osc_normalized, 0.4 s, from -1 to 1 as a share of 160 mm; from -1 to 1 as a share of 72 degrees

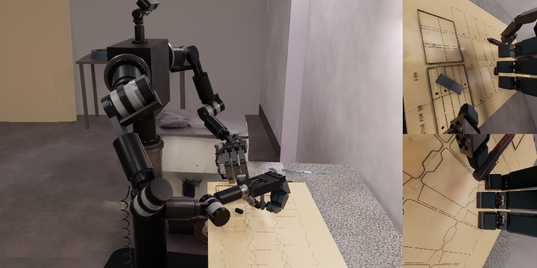R 515 -201 71, 12 0 -99, -99 -1 -12, 8, tips -112 -71 126, -97 -96 121, -63 -100 116, -41 -119 110. L 361 -19 94, 14 -20 -97, 61 -76 24, 71, tips -112 57 137, -128 137 136, -103 156 136, -79 175 128. Base. Camera 486 -1600 875, -15 93 -34, 99 16 0

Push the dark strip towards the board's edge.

[0.001, -0.002, 0.000, 0.000, 0.000, 0.000, 0.86, 0.000, 0.000, 0.000, 0.000, 0.000, 0.000, 0.000, 0.000, 0.000, 0.000, 0.000, 0.000, 0.123, -0.063, -0.138, 0.001, -0.004, -0.007, -0.23, 0.000, 0.000, 0.000, 0.000, 0.000, 0.000, 0.000, 0.000, 0.000, 0.000, 0.000, 0.000, 0.000, 0.000, 0.000]
